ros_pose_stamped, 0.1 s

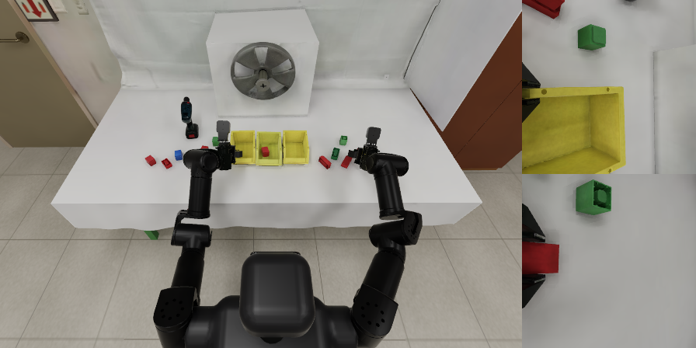R 736 -458 33, 77 -18 -62, -23 -97 0, 31. L 721 158 71, 77 1 -64, 1 -100 0, 10. Camera -94 18 923, 62 0 -78, -1 -100 -1
right_pose: {position: {x: 0.7363, y: -0.4581, z: 0.0327}, orientation: {x: 0.893, y: -0.104, z: 0.434, w: 0.051}}
right_gripper: {position: 0.0310}
left_pose: {position: {x: 0.7209, y: 0.1583, z: 0.0715}, orientation: {x: -0.906, y: -0.004, z: -0.424, w: 0.002}}
left_gripper: {position: 0.0103}

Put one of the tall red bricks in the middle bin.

right_pose: {position: {x: 0.7357, y: -0.4564, z: 0.0387}, orientation: {x: 0.894, y: -0.104, z: 0.433, w: 0.053}}
right_gripper: {position: 0.0000}
left_pose: {position: {x: 0.7209, y: 0.1583, z: 0.0715}, orientation: {x: -0.905, y: -0.004, z: -0.425, w: 0.002}}
left_gripper: {position: 0.0000}
